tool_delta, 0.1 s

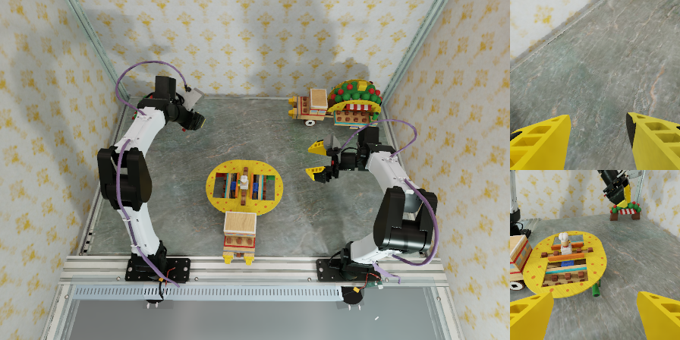R 182 756 464, -95 26 19, 20 2 98, 74. L -213 790 669, 34 77 54, 80 6 -60, 50. Camera 954, 1 87 49, 100 -1 0

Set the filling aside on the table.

R500500500500500500499 L497463514504510494501
